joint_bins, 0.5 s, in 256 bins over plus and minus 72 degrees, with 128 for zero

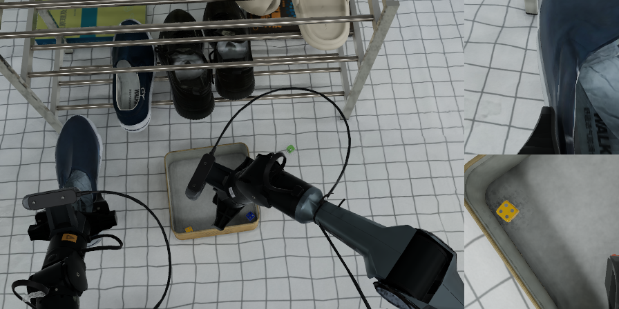R joints 50 120 -93 5 50 -14, 285 91 76, 14 28 -95, 91 -42 1, 12. L joints 13 53 -23 -15 17 15, 256 352 144, 73 14 -67, 18 -98 -1, 70. Camera 12 74 1013, 36 0 -93, -1 -100 0

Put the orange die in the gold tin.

128 137 126 131 124 120 0 128 128 128 128 128 128 132
